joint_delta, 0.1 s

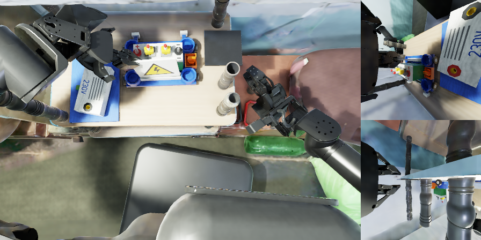R joints -6 -53 50 -95 48 -4 -29, 450 -160 6, 76 65 0, 0 0 100, 28. L joints -74 76 -82 -118 -131 -30 51, 409 190 147, 6 -68 -73, 100 9 -1, 5. Camera 168 55 730, 16 1 -99, 5 -100 0

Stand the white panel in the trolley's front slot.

R500500500500500500500499 L481479502482492439494495
